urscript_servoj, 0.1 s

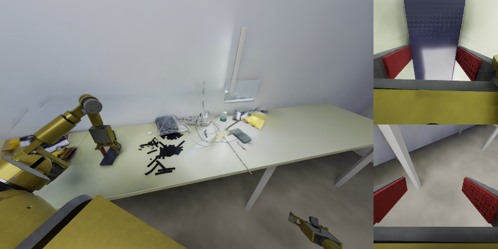R joints -101 90 -106 100 -21 -45 -158, 569 -425 -207, 74 -2 -67, 0 -100 3, 83. L joints -105 -33 91 -111 -63 115 -47, 358 661 14, -1 0 -100, 46 -89 -1, 69. Torso joints 54. Base. Head 24 34. Camera 52 22 596, 76 34 -56, 41 -91 0
servoj([-1.7547, 1.5665, -1.8490, 1.7497, -0.3665, -0.7825, -2.7498]) # right
rq_move(0) # right
servoj([-1.8241, -0.5747, 1.5831, -1.9299, -1.1076, 2.0055, -0.8169]) # left
rq_move(42) # left
set_torso([0.054])
set_base([0.000, 0.000, 0.0000])
set_head([0.4175, 0.5929])

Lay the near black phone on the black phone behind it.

servoj([-1.9833, -0.5448, 1.6527, -1.7915, -1.1215, 2.0244, -0.8398]) # left
rq_move(60) # left
set_base([0.000, 0.000, 0.0005])
